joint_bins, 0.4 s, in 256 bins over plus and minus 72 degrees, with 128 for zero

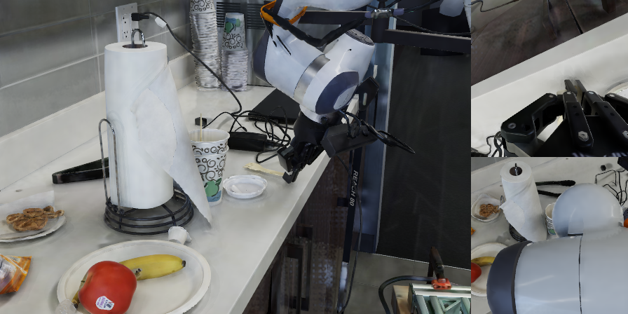R joints -4 19 -49 -136 76 161 -78, 302 -473 20, 30 -26 -92, 67 74 2, 10. Camera 307 683 502, 9 -93 -36, -100 -10 0

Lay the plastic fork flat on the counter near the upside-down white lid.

128 128 128 128 127 128 128 0
